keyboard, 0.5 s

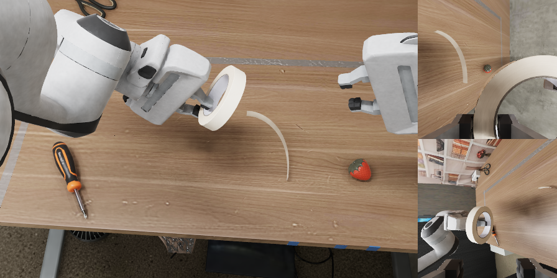R 218 536 393, -85 48 21, 47 88 -7, 48. L -14 655 448, 84 50 -20, 49 -87 -8, 21. Camera 869, 0 86 50, 100 0 0

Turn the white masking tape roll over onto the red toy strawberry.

R> a15 r1 w7 i2 e1 j14 x1 L> d58 r8 s11 k3 l13 x21
